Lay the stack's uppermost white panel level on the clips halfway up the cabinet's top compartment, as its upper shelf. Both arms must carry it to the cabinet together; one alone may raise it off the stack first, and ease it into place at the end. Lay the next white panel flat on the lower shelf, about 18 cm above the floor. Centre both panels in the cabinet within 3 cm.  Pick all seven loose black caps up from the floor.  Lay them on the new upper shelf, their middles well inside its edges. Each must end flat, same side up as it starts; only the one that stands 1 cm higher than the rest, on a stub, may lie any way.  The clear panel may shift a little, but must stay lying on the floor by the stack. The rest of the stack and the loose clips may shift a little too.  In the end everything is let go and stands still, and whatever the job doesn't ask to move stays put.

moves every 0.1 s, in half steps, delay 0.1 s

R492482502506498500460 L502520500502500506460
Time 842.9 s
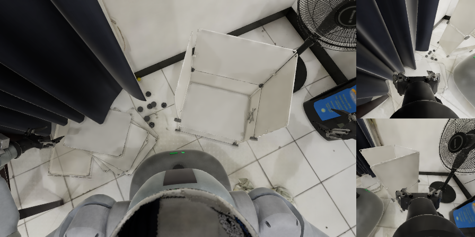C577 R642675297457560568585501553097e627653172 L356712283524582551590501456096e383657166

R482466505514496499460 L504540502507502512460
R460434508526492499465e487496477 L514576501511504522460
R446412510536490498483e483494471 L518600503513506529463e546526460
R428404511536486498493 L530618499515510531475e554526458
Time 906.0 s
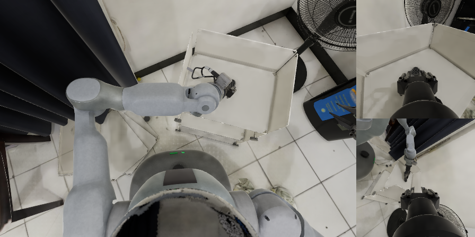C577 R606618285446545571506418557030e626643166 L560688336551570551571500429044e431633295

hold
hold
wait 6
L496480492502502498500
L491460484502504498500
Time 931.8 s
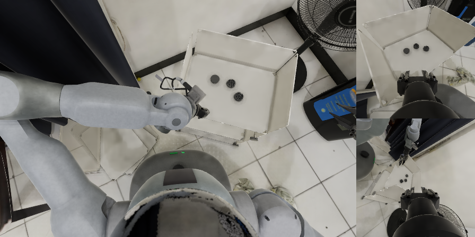C577 R606618285446545571506418557030e626643166 L524679303536587534569500428053e411585279

L416550406491502512500
L405574438489500513500e439544483
L403596474488496509500e429570483
L410604498492494504500
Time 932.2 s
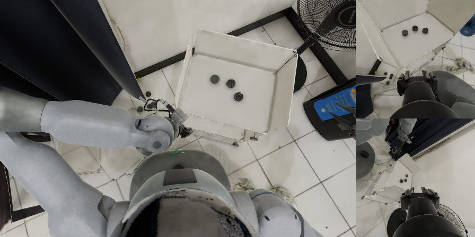C577 R606618285446545571506418557030e626643166 L507690289529591529569501428053e400589274

L411610514494490502500
L417610522498486500500
L424612535500482498500
L432614543500480496500
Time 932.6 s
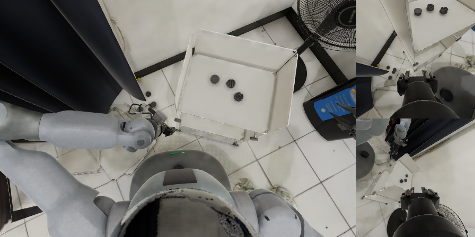C577 R606618285446545571506418557030e626643166 L489712294527591531574501433053e387604269

L436614553502478498500
L439616559504476498500
L443616563506476496500e485586489
L441616565506476496500e489590488
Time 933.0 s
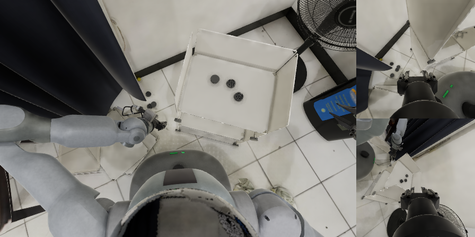C577 R606618285446545571506418557030e626643166 L477735306525589538583501445053e383618267

L447612568506474496500
L449610574508474498500
L451614572510478498500e518582505
L451614572510478498500e520590499
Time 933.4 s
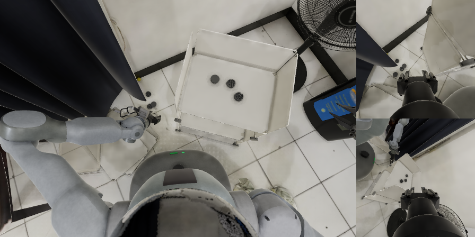C577 R606618285446545571506418557030e626643166 L467758319520586547592500460053e385635268

L451616572508476498500
L457614576508478500500
L459608570506480500500
L465602566506484500500e544588492
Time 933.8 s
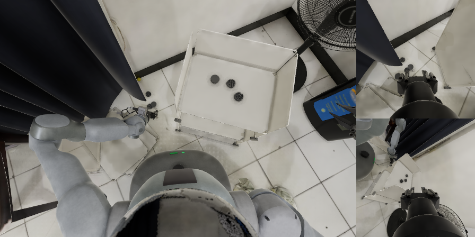C577 R606618285446545571506418557030e626643166 L459782333515583554597500474053e392652269

L473584557506488502500e540578488
L478572545504490500500
L490548535504494500500
L491534524
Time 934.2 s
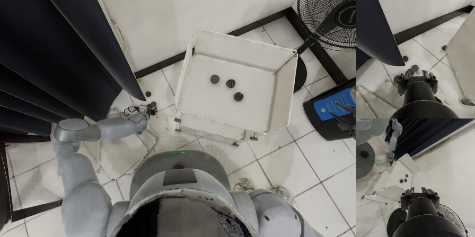C577 R606618285446545571506418557030e626643166 L455798343511581557598500481053e400665268

L499518512
L502504506
hold
L504500500
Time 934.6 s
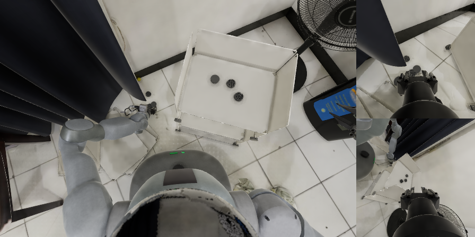C577 R606618285446545571506418557030e626643166 L454802345510581558598501482053e403668269

L504500500
L504500500
L504500500
L504500500
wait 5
L504510510
L507522522
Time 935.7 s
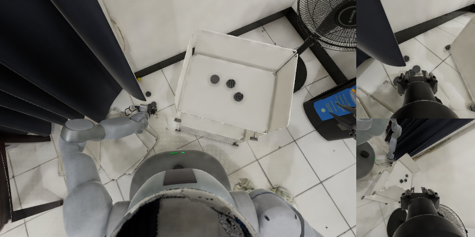C577 R606618285446545571506418557030e626643166 L455802346510581558598501482053e404669269

L507524524
L499522522
L497514512500498500475
L496504504500498500475
